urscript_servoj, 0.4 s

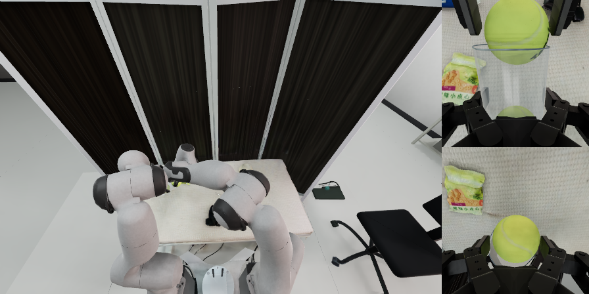R joints 50 27 -8 -104 28 141 71, 495 252 178, 2 34 -94, -100 5 0, 67. L joints -6 21 26 -124 -48 114 101, 496 310 110, -3 -60 -80, -100 5 0, 71. Camera -122 -7 1097, 71 -3 -71, -3 -100 1
servoj([0.8698, 0.4707, -0.1396, -1.8068, 0.4950, 2.4662, 1.2311]) # right
rq_move(54) # right
servoj([-0.0968, 0.3677, 0.4606, -2.1591, -0.8434, 1.9982, 1.7591]) # left
rq_move(42) # left

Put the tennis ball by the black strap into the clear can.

servoj([0.8547, 0.4356, -0.1365, -1.8401, 0.4984, 2.4659, 1.2150]) # right
rq_move(17) # right
servoj([-0.0971, 0.3676, 0.4608, -2.1598, -0.8432, 1.9999, 1.7590]) # left
rq_move(162) # left
